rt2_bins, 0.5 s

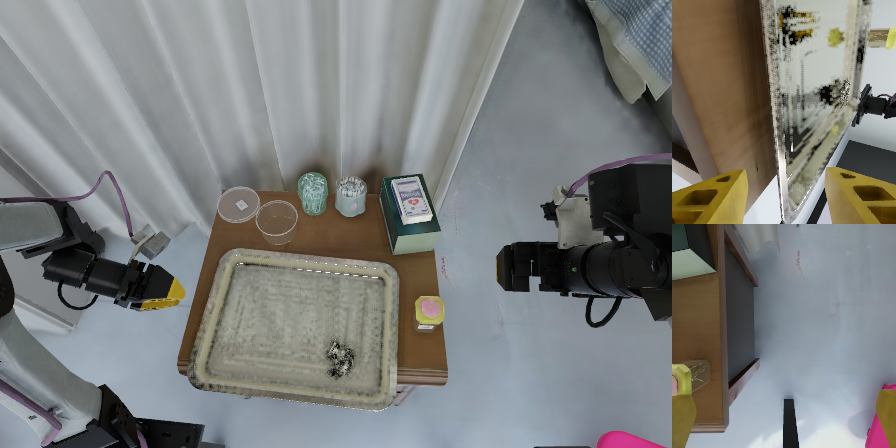R 266 -290 200, 42 1 -91, 6 -100 1, 94. L 228 291 63, -2 -85 -53, -3 -53 85, 40. Camera 5 -13 697, 53 5 -85, 9 -100 0

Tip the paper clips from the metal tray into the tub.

0 128 128 128 129 128 128 1 127 127 129 127 129 129 179
